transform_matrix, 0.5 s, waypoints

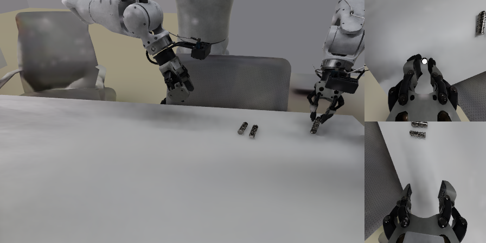R 370 -30 105, 16 54 -83, 96 -28 0, 72. L 382 372 50, 51 -24 -83, -42 -91 0, 15. Camera 992 -5 417, -83 -5 -55, -8 100 2
right matrix: 0.231 0.959 0.161 0.370 0.795 -0.282 0.537 -0.030 0.560 0.004 -0.828 0.105; gripper: 0.072
left matrix: 0.750 -0.423 0.508 0.382 -0.349 -0.906 -0.239 0.372 0.562 0.002 -0.827 0.050; gripper: 0.015

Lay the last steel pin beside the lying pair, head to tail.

right matrix: 0.231 0.959 0.162 0.371 0.795 -0.282 0.536 -0.030 0.560 0.005 -0.828 0.105
left matrix: 0.863 -0.422 0.277 0.421 -0.400 -0.906 -0.136 0.353 0.309 0.007 -0.951 0.044; gripper: 0.009
